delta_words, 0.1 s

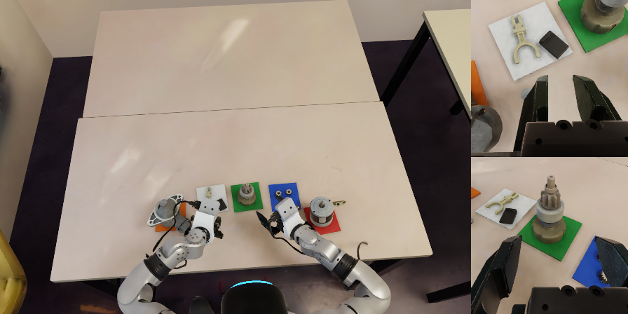R 95 987 375, -58 36 73, 78 1 62, 71. L -66 1017 352, 21 73 65, 96 -1 -29, 24. Camera 1085, 0 88 48, 100 0 0

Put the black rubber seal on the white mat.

R right 0 open 1 L up 13 near 3 tipaway 2 cw 1 open 1
